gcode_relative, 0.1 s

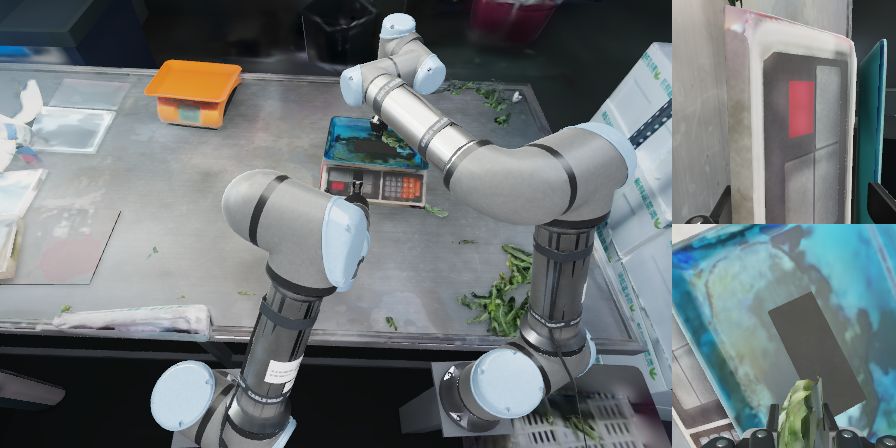R 692 -137 200, -1 -1 -100, 84 -55 0, 30. L 569 -63 90, 89 -12 -44, 44 -6 90, 88. Camera -104 41 935, 54 -4 -84, -4 -100 2

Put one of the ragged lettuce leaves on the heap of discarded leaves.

T1 G91 G1 X-22.7 Y-30.5 Z-4.0 A0.0 B-0.2 C-1.6 S29.4
